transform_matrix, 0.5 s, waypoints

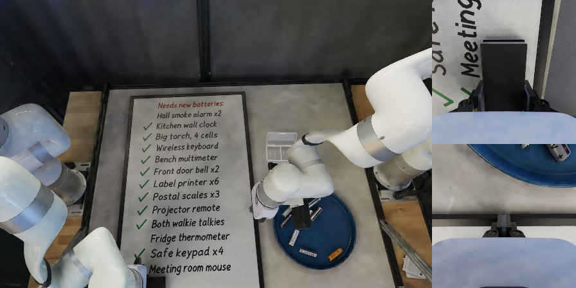R -105 -68 26, 0 15 -99, -100 0 0, 0. L -310 274 34, 0 0 -100, -100 0 0, 43. Camera -329 55 979, 43 -1 -90, -4 -100 -1
right matrix: -0.005 -1.000 -0.004 -0.105 -0.989 0.005 0.148 -0.068 -0.148 0.005 -0.989 0.026; gripper: 0.000
left matrix: 0.004 -1.000 0.002 -0.310 -1.000 -0.004 0.004 0.274 -0.004 -0.002 -1.000 0.034; gripper: 0.043

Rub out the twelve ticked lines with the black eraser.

left matrix: -0.004 -1.000 0.001 -0.311 -1.000 0.004 0.002 0.218 -0.002 -0.001 -1.000 0.035; gripper: 0.039
